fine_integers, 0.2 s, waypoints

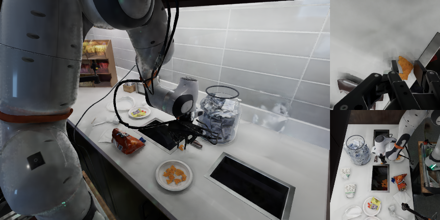R 495 35 19, -5 2 -100, -53 85 4, 30. Camera 16 -346 574, 60 62 -50, 72 -70 -1
49478,3526,1908,8535,-29815,-446,3035

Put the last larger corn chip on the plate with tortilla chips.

49864,3851,1226,8761,-30046,-884,3065
